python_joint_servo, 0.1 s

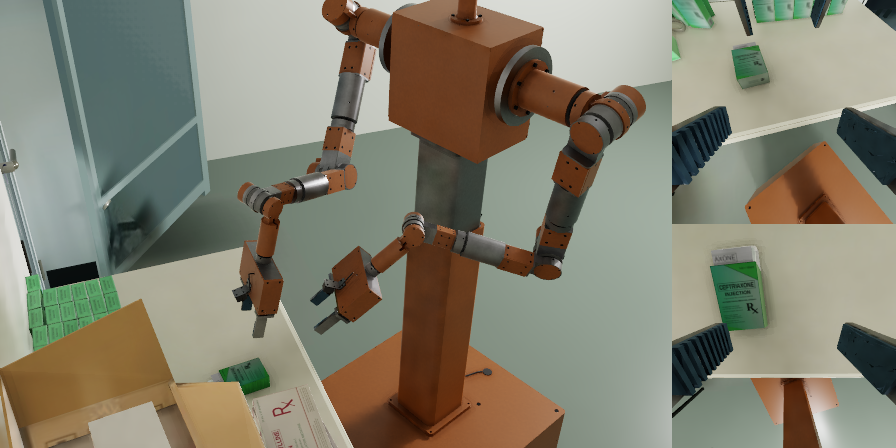R joints 129 -112 -91 -65 -23 95 30, 514 -110 123, 20 -7 -98, -35 -94 -1, 88. L joints -76 -104 146 -102 32 60 -17, 390 -26 122, 59 -41 -70, -57 -82 0, 88. Torso joints 229. Base. Camera 1263 1025 1303, -54 -62 -56, -75 66 0
right.servo_j([2.252, -1.946, -1.585, -1.129, -0.394, 1.651, 0.521])
right.gripper.move(0.088)
left.servo_j([-1.328, -1.807, 2.547, -1.781, 0.558, 1.049, -0.296])
left.gripper.move(0.088)
torso.move(0.229)
base.move(0.000, 0.000, 0.000)

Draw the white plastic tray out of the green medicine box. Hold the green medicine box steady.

base.move(0.010, -0.001, 0.007)
